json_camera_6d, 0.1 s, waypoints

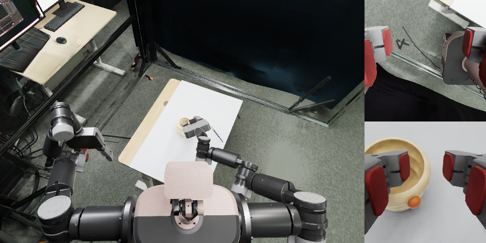R 55 -7 1462, -12 -23 97, 94 -34 4, 52. L -419 181 1109, -1 54 84, 100 1 1, 105. Camera 1324, 1 -54 -84
{"right": {"position": [0.055, -0.007, 1.462], "rotation": [-0.318, -0.914, -0.254, 0.941, -0.337, 0.037], "gripper": 0.052}, "left": {"position": [-0.419, 0.181, 1.109], "rotation": [0.004, -0.844, 0.536, 1.000, 0.011, 0.010], "gripper": 0.105}}

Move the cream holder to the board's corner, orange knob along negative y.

{"right": {"position": [0.055, -0.007, 1.462], "rotation": [-0.320, -0.914, -0.250, 0.940, -0.340, 0.038], "gripper": 0.051}, "left": {"position": [-0.419, 0.181, 1.109], "rotation": [0.005, -0.844, 0.536, 1.000, 0.012, 0.009], "gripper": 0.106}}
